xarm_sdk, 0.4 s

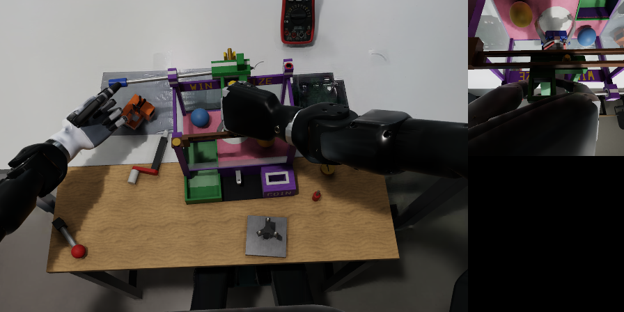R 537 -18 197, 67 2 -75, -2 100 1, 15, tips -6 91 167, -6 133 176, -16 97 119, -34 98 119, -51 98 109. L 602 210 193, 45 -78 43, 70 1 -72, 15, tips -14 99 168, -14 141 176, 1 103 122, 22 107 121, 38 110 118. Camera 149 -7 872, 40 1 -92, -3 -100 -3
right.set_servo_cartesian([537.0, -18.5, 196.9, 179.2, 41.7, -179.1])
right.set_gripper_position(131)
right.move_thumb(-5.7, 91.4, 167.2)
right.move_index(-5.7, 132.8, 175.5)
right.move_middle(-16.3, 96.5, 119.3)
right.move_ring(-34.0, 97.6, 119.1)
right.move_little(-50.8, 97.8, 108.7)
left.set_servo_cartesian([602.3, 209.7, 192.6, -59.1, 33.5, -131.8])
left.set_gripper_position(135)
left.move_thumb(-13.6, 98.7, 168.1)
left.move_index(-14.4, 141.4, 175.8)
left.move_middle(1.1, 103.1, 121.6)
left.move_ring(21.8, 106.8, 120.8)
left.move_little(37.6, 109.9, 117.7)

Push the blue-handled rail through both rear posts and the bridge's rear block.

right.set_servo_cartesian([537.4, -20.8, 195.7, 179.6, 41.5, -179.2])
right.set_gripper_position(0)
right.move_middle(-16.3, 96.6, 119.3)
right.move_ring(-33.9, 97.6, 119.0)
left.set_servo_cartesian([605.4, 258.1, 192.4, -59.3, 34.0, -129.4])
left.set_gripper_position(0)
left.move_thumb(-13.6, 98.2, 168.3)
left.move_middle(1.1, 103.1, 121.5)
